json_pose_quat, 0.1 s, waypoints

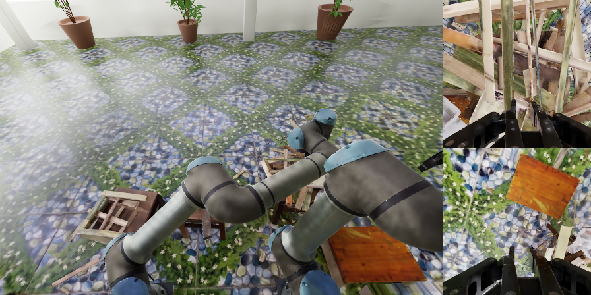R 359 -764 531, 16 7 -99, -35 94 1, 25. L 512 -429 356, 0 -8 -100, 100 0 0, 25. Camera -84 -8 1150, 69 0 -73, -3 -100 -3
{"right": {"position": [0.359, -0.764, 0.531], "rotation": [0.084, -0.176, 0.981, 0.020], "gripper": 0.025}, "left": {"position": [0.512, -0.429, 0.356], "rotation": [0.028, 0.708, 0.705, -0.026], "gripper": 0.025}}

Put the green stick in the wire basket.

{"left": {"position": [0.514, -0.417, 0.417], "rotation": [0.028, 0.708, 0.705, -0.030]}}
